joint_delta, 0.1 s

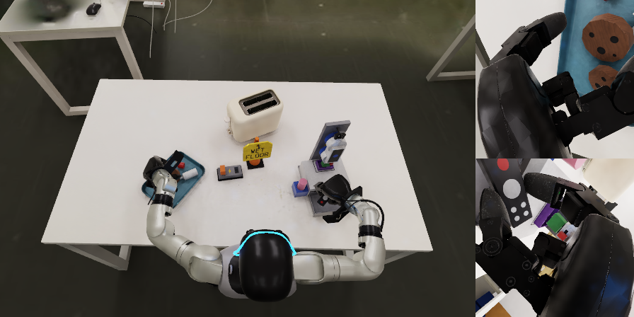R joints -1 -78 6 12 -29 -43 6, 274 -270 85, 17 -6 -98, 67 74 7, 26, tips 5 68 131, 3 103 127, -40 45 61. L joints -40 59 -35 25 -28 51 7, 385 312 79, 36 -46 -82, -72 -69 7, 76, tips -8 -40 132, -10 -129 135, -41 -42 56. Camera -120 48 1046, 50 1 -87, 1 -100 0

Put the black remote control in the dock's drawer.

R491506499545459454448474i500500500m500500500 L500500500500500500500504t500500500i500500500
